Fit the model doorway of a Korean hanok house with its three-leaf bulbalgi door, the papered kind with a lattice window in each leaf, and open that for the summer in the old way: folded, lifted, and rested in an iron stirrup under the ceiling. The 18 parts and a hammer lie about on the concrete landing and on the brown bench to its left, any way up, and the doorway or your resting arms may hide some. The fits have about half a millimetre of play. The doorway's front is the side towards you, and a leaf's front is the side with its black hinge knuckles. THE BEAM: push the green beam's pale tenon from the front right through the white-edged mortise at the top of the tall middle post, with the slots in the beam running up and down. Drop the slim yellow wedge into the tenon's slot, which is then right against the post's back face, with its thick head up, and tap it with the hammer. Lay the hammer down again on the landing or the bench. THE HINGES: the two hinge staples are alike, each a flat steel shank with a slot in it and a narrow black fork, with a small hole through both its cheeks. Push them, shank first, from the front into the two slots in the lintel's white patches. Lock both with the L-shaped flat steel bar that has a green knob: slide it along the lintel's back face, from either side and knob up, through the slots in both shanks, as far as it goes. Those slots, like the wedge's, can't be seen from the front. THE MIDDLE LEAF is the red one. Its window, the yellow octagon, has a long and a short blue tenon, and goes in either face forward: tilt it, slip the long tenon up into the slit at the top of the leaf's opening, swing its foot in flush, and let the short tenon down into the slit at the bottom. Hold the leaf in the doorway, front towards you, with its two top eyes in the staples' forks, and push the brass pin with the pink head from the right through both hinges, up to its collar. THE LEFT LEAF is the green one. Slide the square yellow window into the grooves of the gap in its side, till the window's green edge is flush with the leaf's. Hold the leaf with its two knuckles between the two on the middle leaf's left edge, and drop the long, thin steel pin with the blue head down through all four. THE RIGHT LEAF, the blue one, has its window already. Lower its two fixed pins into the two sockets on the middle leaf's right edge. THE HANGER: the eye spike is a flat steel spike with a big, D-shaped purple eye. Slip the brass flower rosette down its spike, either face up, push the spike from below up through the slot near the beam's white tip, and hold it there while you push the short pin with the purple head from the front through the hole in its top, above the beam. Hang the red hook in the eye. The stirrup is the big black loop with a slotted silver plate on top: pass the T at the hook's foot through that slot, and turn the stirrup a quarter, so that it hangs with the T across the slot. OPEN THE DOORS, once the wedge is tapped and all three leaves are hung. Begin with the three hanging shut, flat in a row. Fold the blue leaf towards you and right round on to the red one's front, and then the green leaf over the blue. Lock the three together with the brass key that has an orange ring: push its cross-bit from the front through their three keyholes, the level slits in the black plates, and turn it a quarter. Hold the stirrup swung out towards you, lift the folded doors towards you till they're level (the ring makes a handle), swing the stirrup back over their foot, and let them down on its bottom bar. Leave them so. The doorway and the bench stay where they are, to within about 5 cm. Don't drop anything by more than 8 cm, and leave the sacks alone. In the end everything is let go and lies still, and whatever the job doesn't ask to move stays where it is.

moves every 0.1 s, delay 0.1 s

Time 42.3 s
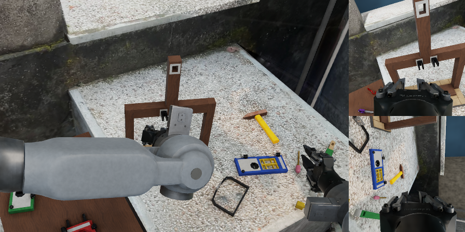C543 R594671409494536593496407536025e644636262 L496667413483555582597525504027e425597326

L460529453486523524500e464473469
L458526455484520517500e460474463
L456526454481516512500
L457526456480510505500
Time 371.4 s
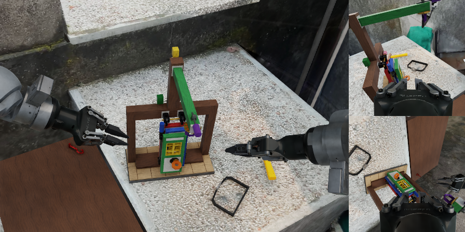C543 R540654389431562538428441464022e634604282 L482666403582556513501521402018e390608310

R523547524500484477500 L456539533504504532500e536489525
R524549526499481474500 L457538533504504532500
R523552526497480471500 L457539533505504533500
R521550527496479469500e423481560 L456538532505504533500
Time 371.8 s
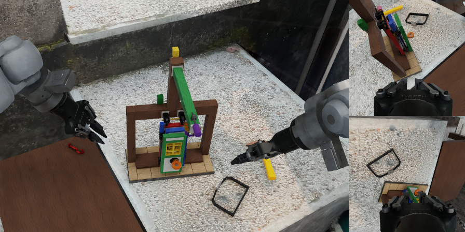C543 R548673397448583519425466443022e614586300 L465682416548587515483526405018e406603320

R520547526495479470500e415490558 L457539530504504533500
R521546526494480469500 L459537529504504532500
R521545525494481470500 L460535528504505530500
R514538521495484476500 L467529523504504525500
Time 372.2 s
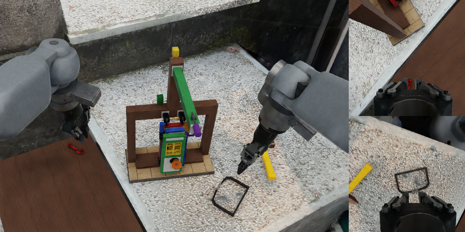C543 R556693406486599499437491423022e584584323 L448697429505598520465521409018e423604328

R512531517496488480500e442526527 L473524519503502520500
R509520513498493486500e459519516 L481515513502501513500e513518509
R507512509499495490500 L488508509501501508500e505514505
R505505505500498496500 L495503504501500503500
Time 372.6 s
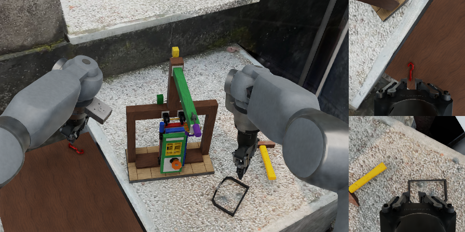C543 R560704411512599493449500414022e564592334 L439706436481595525456515411018e433610333

R502503502 L498500502
hold
hold
hold
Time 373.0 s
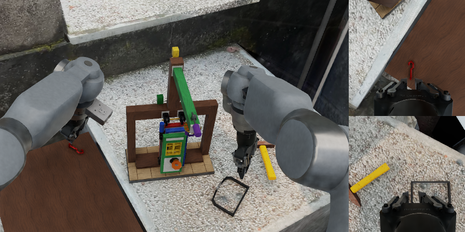C543 R560705412514599493450501413022e562594335 L439706437480595526456515411018e433611333

hold
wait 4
L500507501
L501514502499499500500
L500519502
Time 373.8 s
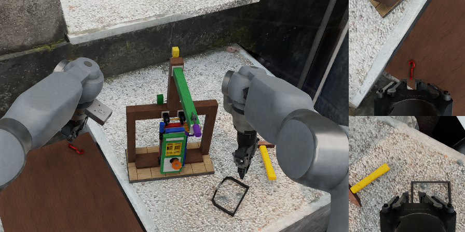C543 R561705412514599493450501413022e562594335 L438708437480594526456515411018e434612334

L500519503
L499515504
L500512503e497514502
L500506502e496509501
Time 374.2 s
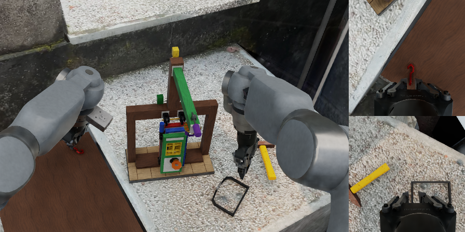C543 R561705412514599493450501413022e562594335 L438715438479595525457514411018e435618335

L502502499
hold
hold
L502501499
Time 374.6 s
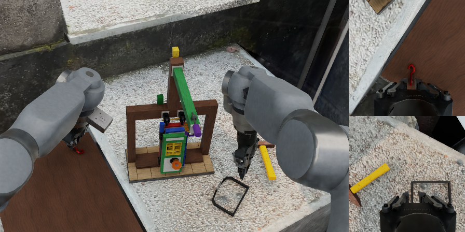C543 R561705412514599493450501413022e562594335 L437715439479594525457514411018e434620335

L502501499
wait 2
L501502500
L501503500
L501504500
L501503501
L500503501
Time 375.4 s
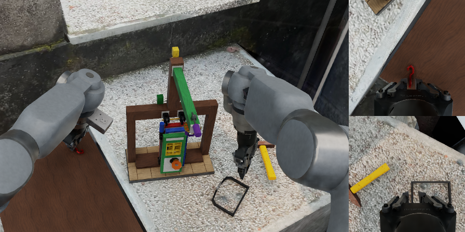C543 R561705412514599493450501413022e562594335 L438717438479595525457514411018e434620335

L501503501e495505500
L501503501e494506500
L501504500
L500505500500499499500
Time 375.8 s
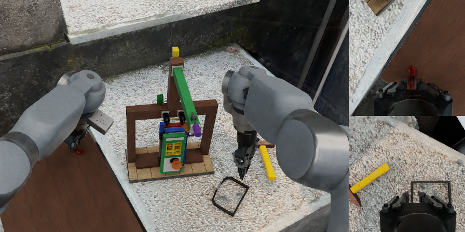C543 R561705412514599493450501413022e562594335 L438717439479595525457514411018e434622336

L500500500500500500500
hold
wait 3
R501506500
R502512500
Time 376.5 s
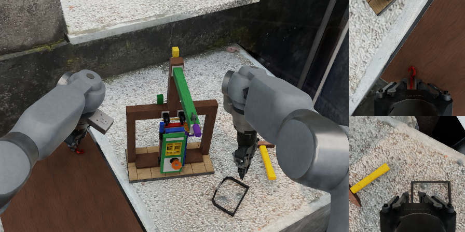C543 R561706412514599493450501413022e562594336 L438717439480595525457515411018e434622336

R503517499
R502517499
R501515499
R500513499
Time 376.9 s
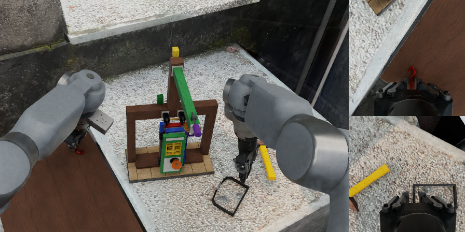C543 R563712412514599493450501413022e563597337 L438717439480595525457515411018e434622336

R499511499
R499510499
R498506499
R498504500 Le496505500
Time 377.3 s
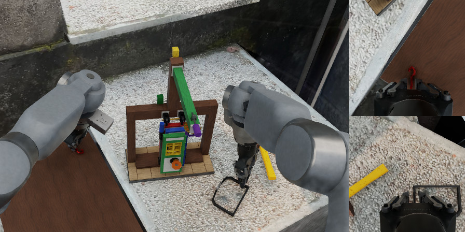C543 R563716411514599493450501413022e564599338 L438717439480595525457515411018e433622336

R498501500 Le496505500
L503501500
R499500501500500500478 L503500501500499499483
R499500501500500500478 L502500500500499499483
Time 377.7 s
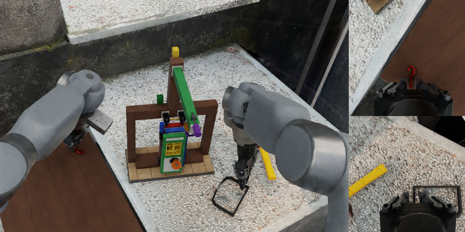C543 R563717411514599493450501413017e564599338 L437717439479595525457514411014e432623336

R499500501500500500488 L503500501501500499491
L503500501
L502500500
L502499501
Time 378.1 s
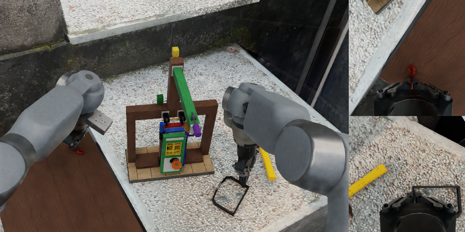C543 R563717411514599493450501413004e564600338 L437717439480595525457515411004e432623335

L502499501
L502499501
L502499501
L502499501
L502499501
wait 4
R500495500 L501491500
R500490500 L501482500
R500482501 L502468499500499497497
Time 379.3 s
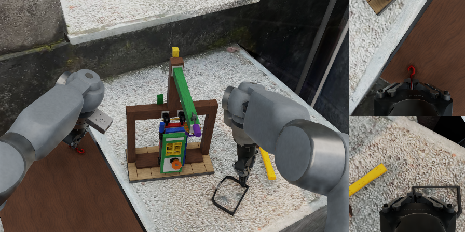C543 R563716411514599493450501413005e564599338 L438715439480595526457515411004e431622335

R501477500 L503460496499499494497
R498476499502499503496 L510454490499499487497
R495479498503498507496 L519452484499498480497
R489483495504497515496 L531457474498498476497
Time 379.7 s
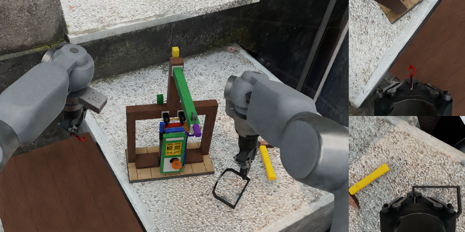C543 R561707411511599495451501413005e566594335 L442699436493597524462519410004e425614332

R484485494506497520496 L543464467498498474497
R481483492507496524496 L549468461498499474497
R477482490507495526496 L550467460498499474497
R478482490507495526496 L551466460498499474497
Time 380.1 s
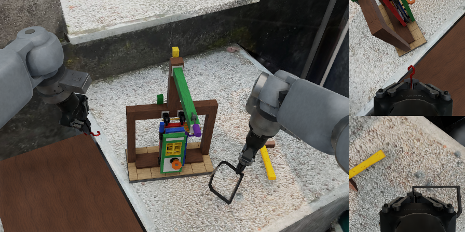C543 R554700410482598505457497410005e582587327 L458683422529593520476528407004e407608323

R477482490508495527496 L550466461498499474497
R477481490508495527496 L549467460498499474497
R478481490507495527496 L549467460499498474497
R477481491507495527496 L549468459498498474497
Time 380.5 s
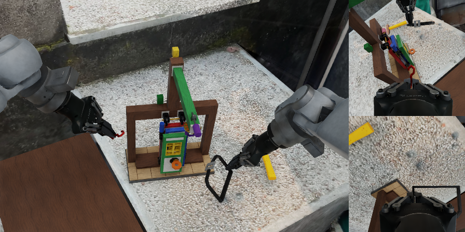C543 R545691407447583515467495406005e602590318 L478667407563575520492531405004e391611313

R478483491507495527496 L550468457498499474497
R478484490507495526496 L549468458498499475497
R479483491507495525496 L548469458498499475497
R482485492506496522496 L544475465499499478497
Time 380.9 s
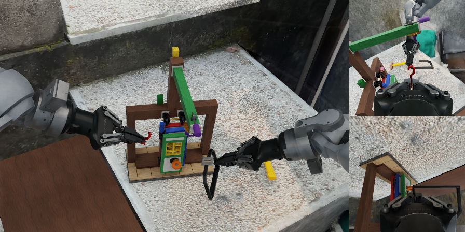C543 R536683405419555518476497403005e615600313 L497652391586547521508528404004e380619304

R485488494505497520496 L541482471499500480497
R488490496504497516496 L540492485499500482497
R492493498503498512496 L539501497498500484497
R495494500502499508496 L529504501498500489497
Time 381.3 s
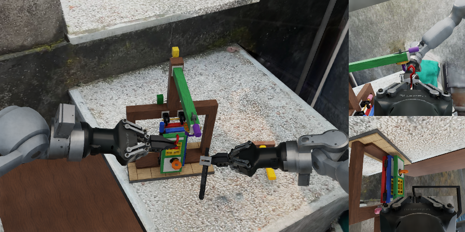C543 R529678402406531517483500402005e619610314 L514645384595521522518522404004e377627302

R498497500501500505496 L518503501499500493497
R499498500 L508499501500500497497e503496504
R501498500 L503501499e501493501
hold
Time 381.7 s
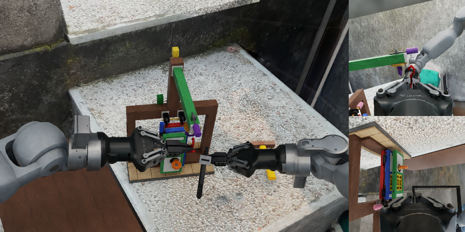C543 R528677402405525516483501401005e620613315 L521646383597513521519518404004e380630306

hold
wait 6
L499501502500501501497
L499502504500503502497
L499502505500503502497
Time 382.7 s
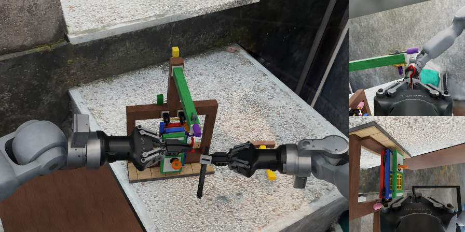C543 R529676402405525517483501401005e620613314 L520646384597514520518518403004e380629307

L499503505499503502497
L499503505499503502497
L500502506e506492506
L499502506500501502497e505491505
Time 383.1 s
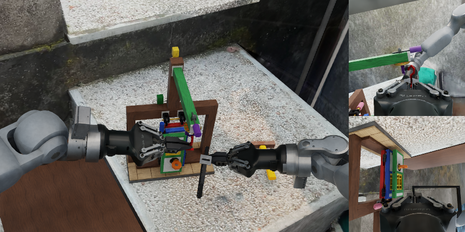C543 R529676402405525517483501401005e620613314 L520647385597516516513518403004e382628309

L500502504
L500501505
L500502504
L501502504
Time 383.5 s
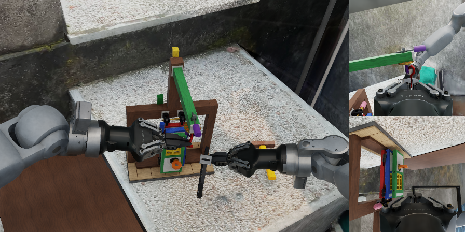C543 R529676402405525517483501401005e620613314 L520647387597517516512519403004e384626310

L501501504
L501502503497501500497
L500503503495501500497
L500505502493500500497
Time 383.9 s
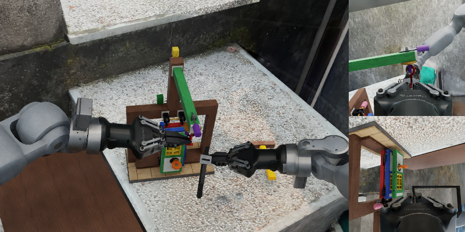C543 R529676402405525517483501401005e620613314 L520647389597517514512516402004e385626311

L500505500491500500497
L501505498491500500497
L501505499491500500497
L501504499494500500497
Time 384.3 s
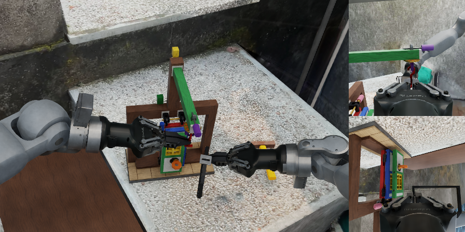C543 R529676402405525517483501401005e620613314 L520648389597519513512504401004e386626312

L501502500
hold
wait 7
R494497500501496500496
R488494499501493499496
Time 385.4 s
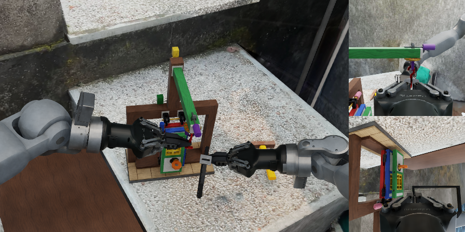C543 R528676402404525516484501401005e619613315 L520649389597520512512501401004e386626313

R482491500500489498496
R479489500500487498496
R478489503501488498496
R479489502501490498496
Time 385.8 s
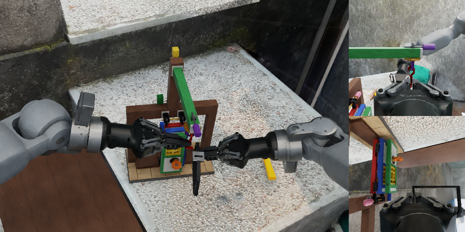C543 R521671401403526500500502400005e613613322 L520649389597520512512501401004e386626313

R484492502500495498496e490504509
R489494501e498503502
R495497500
hold
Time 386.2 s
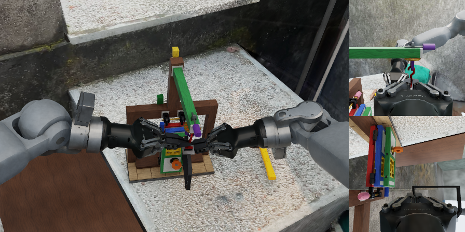C543 R515668401404528494507502400005e608614326 L520649389597520512512501401004e386626313

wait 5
R501499500
R502497500
R502497500
R501499500
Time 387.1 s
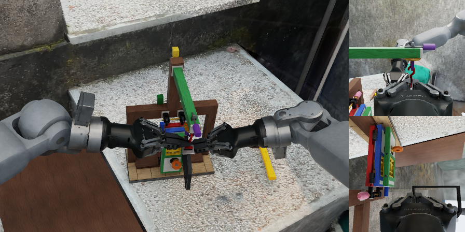C543 R515667401404528494507502400005e608613325 L520649389597520512512501401004e386626313

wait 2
R500498500
R500496500
R500496500
R500496500
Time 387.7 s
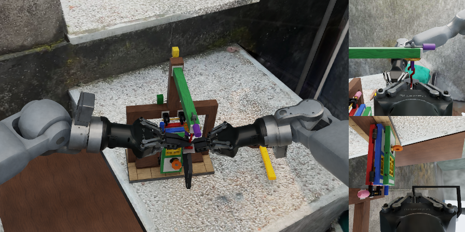C543 R515667401404528494507501400005e608613325 L520649389597520512512501401004e386626313

R500495500
R500495501
R500496501
R500497501
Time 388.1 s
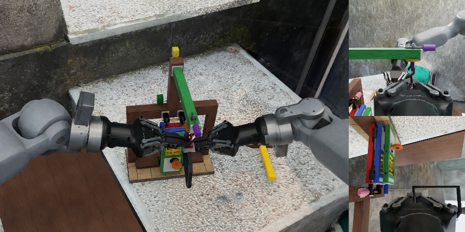C543 R515666401404528494507501400005e608613325 L520649389597519512512501401004e386626313

R500497501
R500497501
R500497501
R499498501
R500500500
hold
hold
hold
R500500501
R499499501
R499499501
R500500501
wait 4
R498499501
R497500500
R497500500
R498500500
R498500499
R498500499
R498500500
R498500500
R498500499
R498499499
R498499500
R498499500
R498499499
R498500499
R498499500
R498499500
R498500499
R498500499
R498499500
R498499500
R498500499
R498500499
R498499500
R498499500
R498500499
R498500499
R498499500
R499501500500502500496
R501503499500504500496
R502504498500503499496
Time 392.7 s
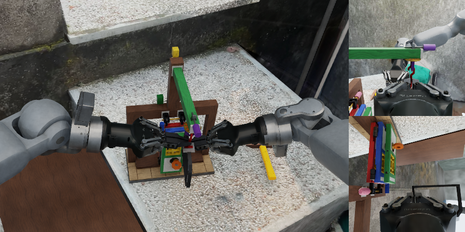C543 R515665402404528496505502400005e609612325 L520649389597520512512501401004e386626313

R502504498
R501504498
R501504498
R501504498
R501503498
R501503498
R500503499
R500503499
R501503499
R501503499
R500503499
R500503499
R501503499
R501503499
R500504499
R500504499
R501503499
R501503499
R500503499
R500503499
R501503499
R501503499
R500503499
R500503499
R501504499
R501502499
R500500499
R500499499
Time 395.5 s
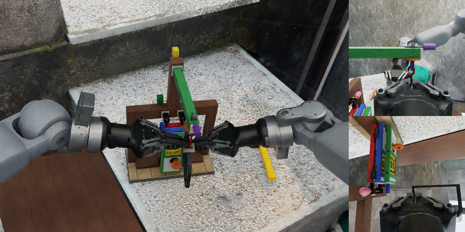C543 R515665402404528498503502400005e610612323 L520649389597520512512500401004e386626313

R500498499
hold
hold
R501501498
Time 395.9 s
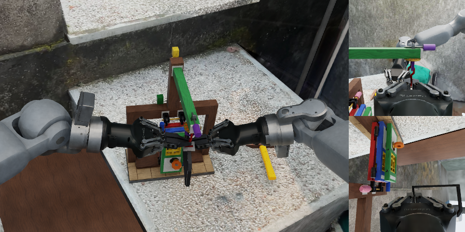C543 R515664402404528498503502400005e610611323 L520649389597520512512501401004e386626313

R501502498
R500502499
R500503499
R500503499
R500503499
R500503499
R500502499
R500502499
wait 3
L500500500500500500514
L500500500500500500513
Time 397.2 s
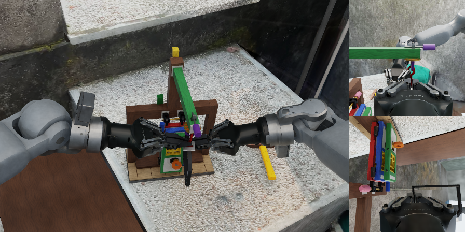C543 R516664401404528498503502400005e610611323 L520649389597520512512501401005e386626313

L500500500500500500510
hold
hold
hold
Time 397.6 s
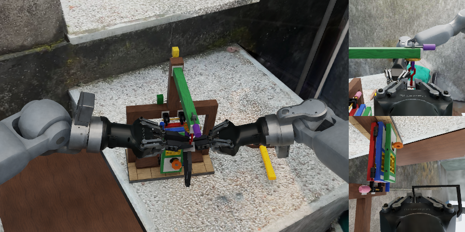C543 R516664401404528498503502400004e610611323 L520649389597520512512501401016e386626312

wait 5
L492499499
L485497497
L474495497
L470494496501500501500
L477503500507499504500
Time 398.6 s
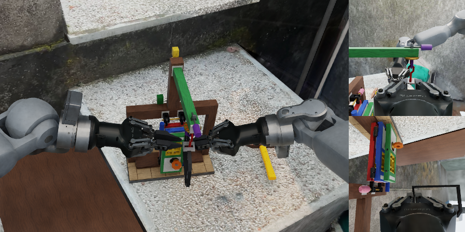C543 R516664401404528498503502400004e610611323 L513648388597520512512501401016e383626309

L487511503512499506500
L496524506521498509500
L498533511529497513500
L501537508531498515515
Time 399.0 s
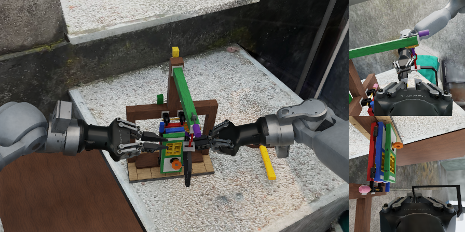C543 R516664401404528498503502400004e610611323 L507655392594526521514528405016e380626305

L502537508532498515515
L502537507530498514510
L502537506529498514500
L502536506528498513500
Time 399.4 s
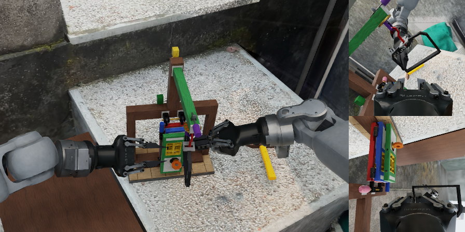C543 R516664401404528498503502400004e610611323 L507671398586531540506572431030e379627304

L502536507528498513500
L502537507528498514500
L503537506527498513500
L503532506523498511500
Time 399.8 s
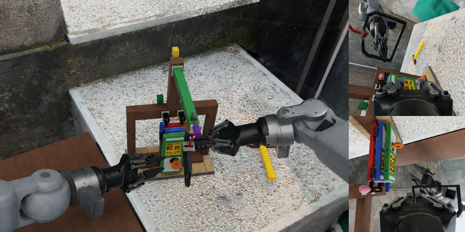C543 R516664401404528498503502400004e610611323 L507684403579525556492595469030e380630307

L502529505519498510500e515503517
L501517504514499506500e513495515
L499512503508499504500
L498504504504499502500
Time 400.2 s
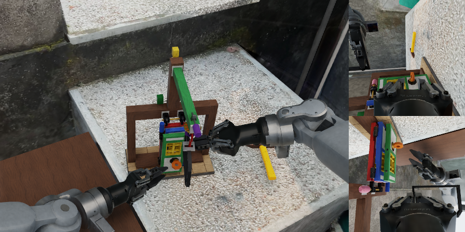C543 R516664401404528498503502400004e610611323 L508694405575518563482598494030e385632312

hold
hold
hold
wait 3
R502500500500504500496
